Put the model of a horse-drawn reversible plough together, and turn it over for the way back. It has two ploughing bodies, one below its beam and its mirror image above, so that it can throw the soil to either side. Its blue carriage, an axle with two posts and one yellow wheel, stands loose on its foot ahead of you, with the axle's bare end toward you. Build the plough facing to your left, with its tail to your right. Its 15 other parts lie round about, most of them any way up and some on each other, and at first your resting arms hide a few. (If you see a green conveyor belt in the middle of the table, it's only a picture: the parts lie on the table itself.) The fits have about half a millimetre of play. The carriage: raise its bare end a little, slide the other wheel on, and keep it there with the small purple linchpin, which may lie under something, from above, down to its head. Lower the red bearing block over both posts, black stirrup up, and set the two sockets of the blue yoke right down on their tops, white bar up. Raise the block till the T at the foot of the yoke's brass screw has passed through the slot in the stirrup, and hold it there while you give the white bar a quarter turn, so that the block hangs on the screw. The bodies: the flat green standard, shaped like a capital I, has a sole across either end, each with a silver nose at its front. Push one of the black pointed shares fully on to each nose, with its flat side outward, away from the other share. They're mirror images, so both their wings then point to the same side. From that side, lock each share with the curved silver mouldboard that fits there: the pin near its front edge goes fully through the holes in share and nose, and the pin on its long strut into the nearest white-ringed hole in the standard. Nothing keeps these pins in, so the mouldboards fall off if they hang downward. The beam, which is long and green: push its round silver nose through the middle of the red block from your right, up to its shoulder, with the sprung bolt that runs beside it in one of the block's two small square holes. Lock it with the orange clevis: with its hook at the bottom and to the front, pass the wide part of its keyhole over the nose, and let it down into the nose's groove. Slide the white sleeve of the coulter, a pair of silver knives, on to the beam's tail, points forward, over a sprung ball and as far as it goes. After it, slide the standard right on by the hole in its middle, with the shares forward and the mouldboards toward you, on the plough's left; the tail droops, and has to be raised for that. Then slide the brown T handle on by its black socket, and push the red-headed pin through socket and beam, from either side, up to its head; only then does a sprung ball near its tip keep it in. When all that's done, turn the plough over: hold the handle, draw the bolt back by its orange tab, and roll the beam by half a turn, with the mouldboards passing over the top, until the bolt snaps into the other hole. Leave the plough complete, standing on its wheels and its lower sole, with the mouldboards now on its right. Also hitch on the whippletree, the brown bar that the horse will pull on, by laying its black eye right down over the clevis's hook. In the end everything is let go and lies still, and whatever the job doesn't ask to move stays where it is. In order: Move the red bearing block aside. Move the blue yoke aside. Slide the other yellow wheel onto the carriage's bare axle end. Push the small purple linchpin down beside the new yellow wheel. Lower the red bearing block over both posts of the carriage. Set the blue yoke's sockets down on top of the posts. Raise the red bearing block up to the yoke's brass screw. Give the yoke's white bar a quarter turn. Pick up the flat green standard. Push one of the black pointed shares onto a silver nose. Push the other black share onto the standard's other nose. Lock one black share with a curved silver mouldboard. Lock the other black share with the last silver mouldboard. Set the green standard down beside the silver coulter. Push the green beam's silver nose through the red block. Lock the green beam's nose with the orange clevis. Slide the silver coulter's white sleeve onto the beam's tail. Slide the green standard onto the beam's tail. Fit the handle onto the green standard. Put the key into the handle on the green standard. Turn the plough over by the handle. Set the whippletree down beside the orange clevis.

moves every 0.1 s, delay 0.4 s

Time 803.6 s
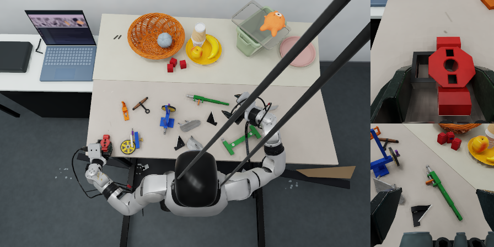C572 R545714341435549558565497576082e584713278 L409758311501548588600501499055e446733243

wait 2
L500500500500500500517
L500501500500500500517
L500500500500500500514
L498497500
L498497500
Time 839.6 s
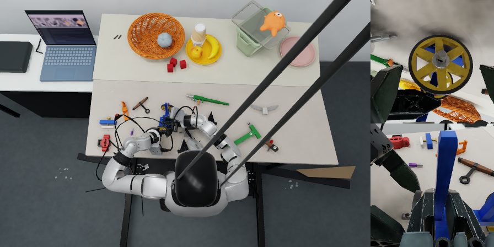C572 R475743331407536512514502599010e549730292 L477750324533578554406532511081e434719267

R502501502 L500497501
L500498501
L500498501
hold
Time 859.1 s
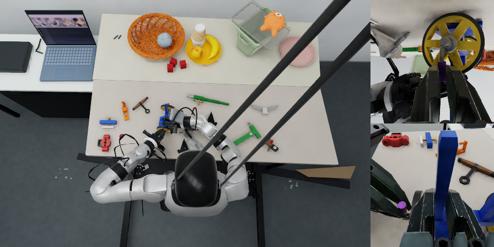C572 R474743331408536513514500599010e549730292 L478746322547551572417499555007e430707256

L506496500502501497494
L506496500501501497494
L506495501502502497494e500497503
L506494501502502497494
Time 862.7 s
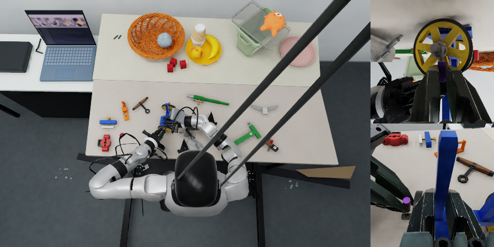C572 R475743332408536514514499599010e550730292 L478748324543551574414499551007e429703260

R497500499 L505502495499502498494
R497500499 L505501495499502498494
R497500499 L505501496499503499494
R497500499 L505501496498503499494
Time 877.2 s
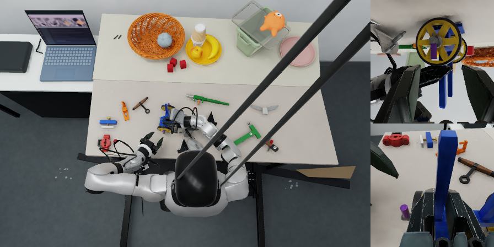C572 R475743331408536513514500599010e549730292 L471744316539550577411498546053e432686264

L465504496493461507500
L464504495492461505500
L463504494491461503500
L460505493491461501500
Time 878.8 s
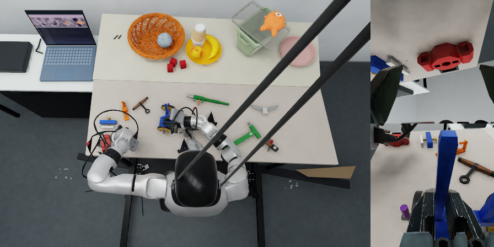C572 R475743331408536513514500599010e549730292 L420751309447585507470489405081e430694265

L495493500
L499494503
L500495504
L499494504
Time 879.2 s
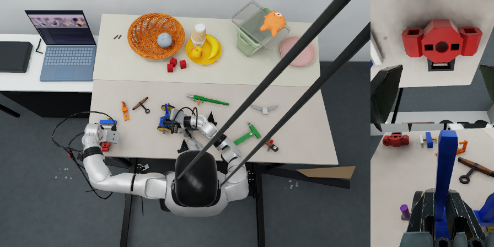C572 R475743331408536513514500599010e549730292 L406753309482598499497499400081e430698267

L499495503
L499497502
L500498501
hold
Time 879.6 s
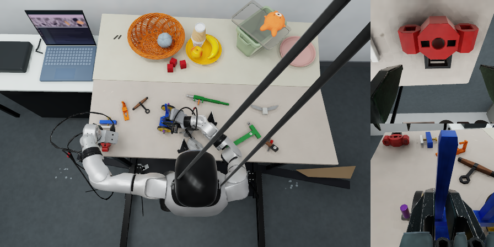C572 R475743331408536513514500599010e549730292 L406753308483599499498498400081e430698267

hold
hold
hold
L499503501500500500465
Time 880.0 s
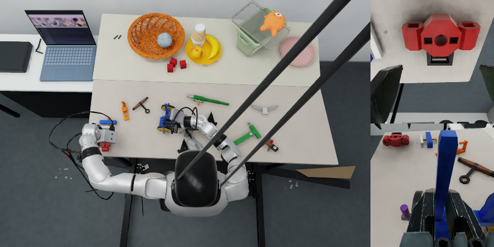C572 R475743331408536513514500599010e549730292 L406752309483599500499500400081e430697267

L498506502500500500465
L497508502500499501478
L496508499
L497509499
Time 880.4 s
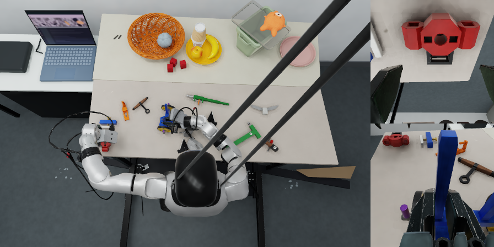C572 R475743331408536513514500599010e549730292 L406752309483599500499500400075e430697267

L497510499
L497508498
L497507499
L498507499
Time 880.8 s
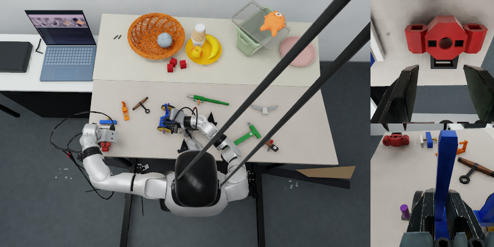C572 R475743331408536513514500599010e549730292 L406754310483599501499501400047e430699268

L498509499
L498507499
L498508499
L498508499
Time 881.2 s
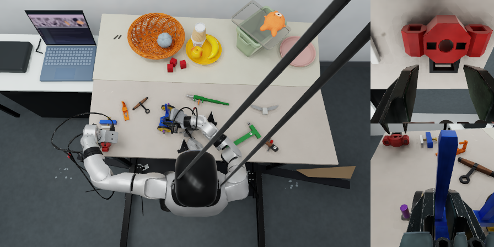C572 R475743331408536513514500599010e549730292 L405756310483599501500501400047e430700268

L498510499
L498507499
L499504499499501500460
L499502499499501500460
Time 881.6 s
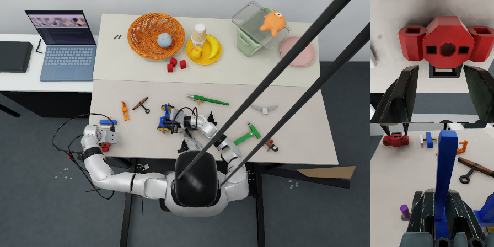C572 R475743331408536513514500599010e549730292 L405758310483599501500501400047e430702269

L500502499499500500468
L500502499499500501469
L500502499499500501469
L500502499499500500469
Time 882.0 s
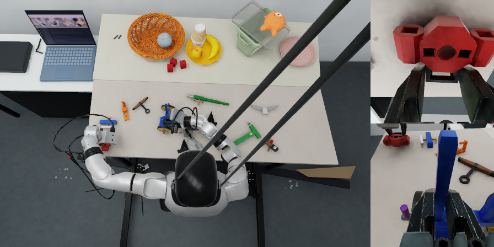C572 R475743331408536513514500599010e549730292 L404760310483599501500501400032e430703269

L500502499
L500502499
hold
hold
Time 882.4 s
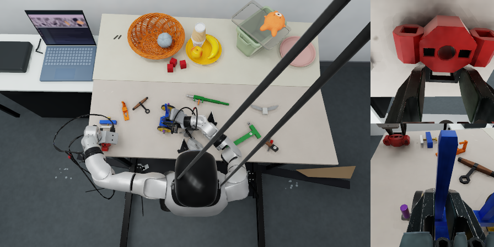C572 R475743331408536513514500599010e549730292 L404760310483598501500501400032e431703269

hold
hold
hold
hold
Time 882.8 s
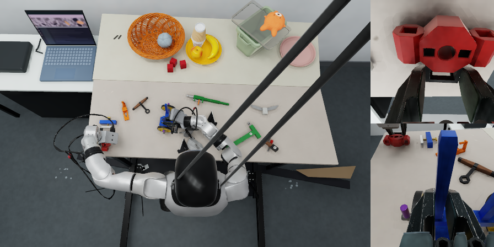C572 R475743331408536513514500599010e549730292 L404760310483598501499501400031e431703270

L502489498499494500490
L503477496499488500490
L505477496501475499490
L507483498503465499490
L508492497503458499490
L507494496503455500490
L506496495502455500490
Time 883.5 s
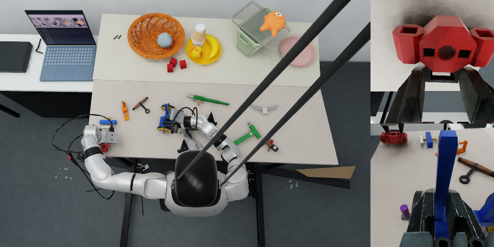C572 R475743331408536513514500599010e549730292 L404758308482598496505497400031e430702269

L507497495502455499490
L506497493502455500490e503500511
L504497491501455501490e503498511
L505499489499455500490
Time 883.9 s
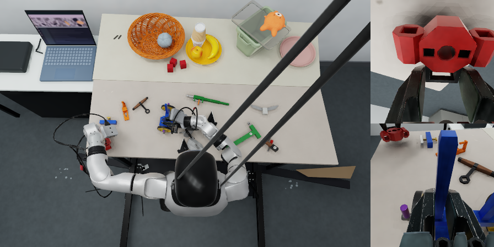C572 R475743331408536513514500599010e549730292 L407755306485598490553499415031e430701269

L505502488499455500490
L503508490499462501490
L501512493500468501490
L499509497500482501490
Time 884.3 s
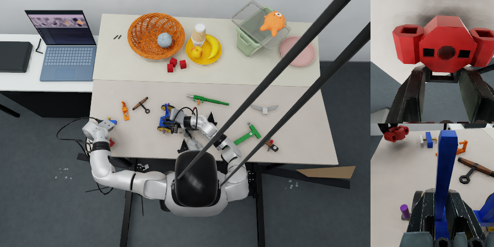C572 R475743331408536513514500599010e549730292 L410754305493599486588500453031e431702272

L497502499501491502490
L496497501501497502490e500494501
L498497502e500494501
L499497501
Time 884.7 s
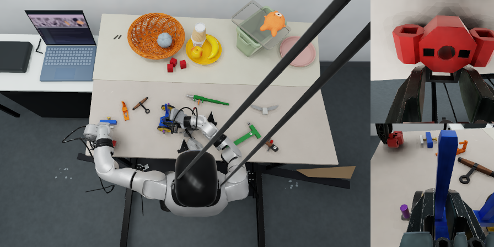C572 R475743331408536513514500599010e549730292 L412758302501599483599498490031e433705276

L497498499
L497497500
L498498501
hold
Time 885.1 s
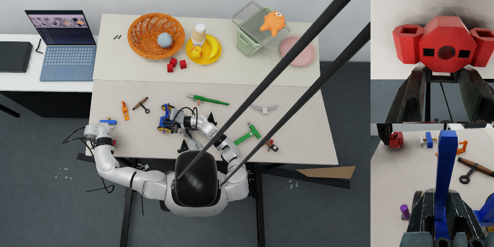C572 R475743331408536513514500599010e549730292 L412759302501599483600498498031e433705277

hold
hold
hold
hold
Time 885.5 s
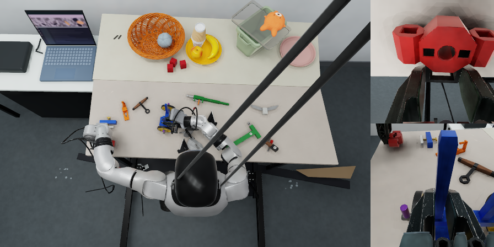C572 R475743331408536513514500599010e549730292 L412758302501599483600499498031e433705277

L500502500500499500490
L500504501500498501490
L500506501500497501490
L501507502500496501490
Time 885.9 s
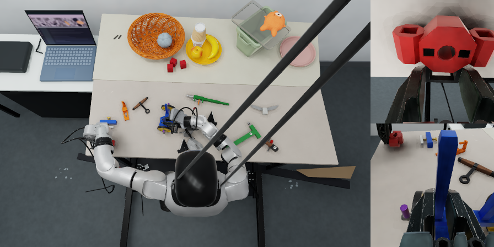C572 R475743331408536513514500599010e549730292 L412758302501599484600499498031e433705277

L500505501501497501490
L500503501
L502502500
L501502500
L502502500
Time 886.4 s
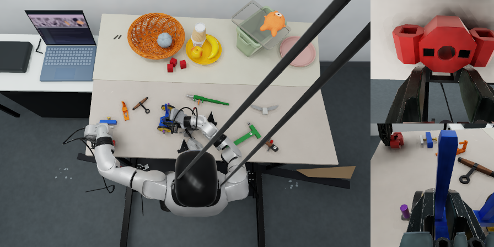C572 R475743331408536513514500599010e549730292 L411760302500599484600501502031e433706278

L502502499
L502502500
L502502500
L500500500
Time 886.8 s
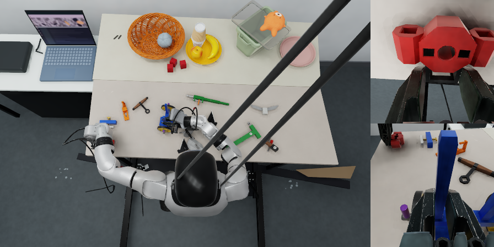C572 R475743331408536513514500599010e549730292 L411760303499599485600501503031e433706278

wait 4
L500500500500500501516
L500500500500500501516
L500500500501500500514
hold
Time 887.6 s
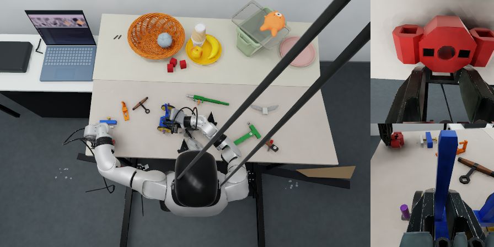C572 R475743331408536513514500599010e549730292 L411760303499599484600501503031e433706278

hold
L499498501
hold
L500497501
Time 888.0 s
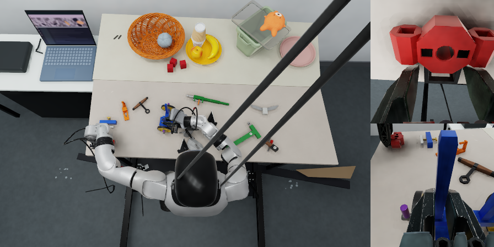C572 R475743331408536513514500599010e549730292 L411760302499599484600501503046e433706278

L500496501
L500488502
L500482502
L499477502
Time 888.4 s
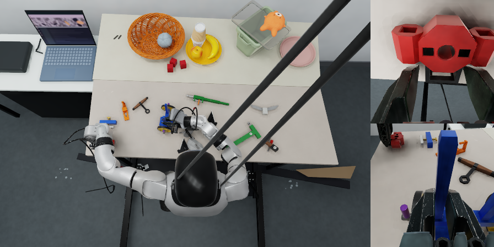C572 R475743331408536513514500599010e549730292 L411760302499599485600501503046e433706278

L499478500
L499486498e501486503
L499495497e501491502
L501502496
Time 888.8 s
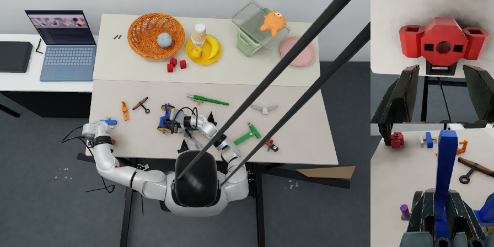C572 R475743331408536513514500599010e549730292 L411755304500599487600501503046e433703278

L501504496
L500502499
hold
hold
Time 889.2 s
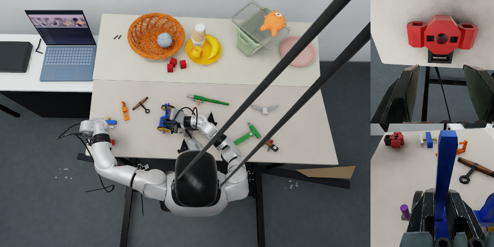C572 R475743331408536513514500599010e549730292 L411750305499599486600501503046e433699278

hold
hold
hold
L491494502498510510536
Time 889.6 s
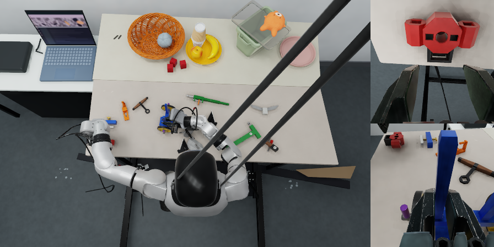C572 R475743331408536513514500599010e549730292 L411750304499599485600501503046e433699278

L482487503498520521535
L476482505497528528522
L476480506497529529500
L478480509498530529500
L478480508498531529500
L482481511498532528500
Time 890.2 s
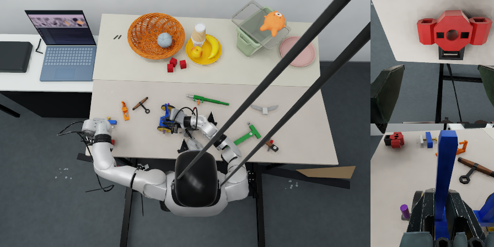C572 R475743331408536513514500599010e549730292 L408749304488598484599511493077e433698278

L485480516499533526500
L489481518499534526500
L492481518499534525500
L497484518498535523500
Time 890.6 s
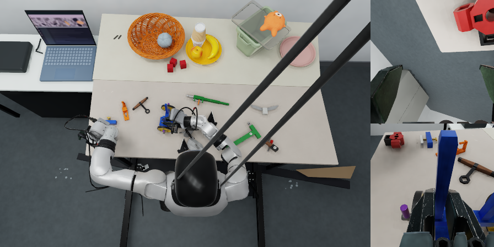C572 R475743331408536513514500599010e549730292 L398743305447584491578544455081e431695271

L499485518498535522500
L503489516496535520500
L506492515495536519500
L508495514493537519500
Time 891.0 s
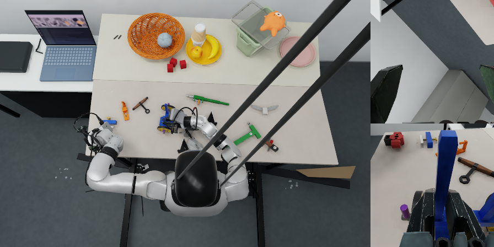C572 R475743331408536513514500599010e549730292 L393737309424563515537561430081e431690266

L510497512492537518500
L514500510489537517500
L516502508488537516500
L517506505486537514500
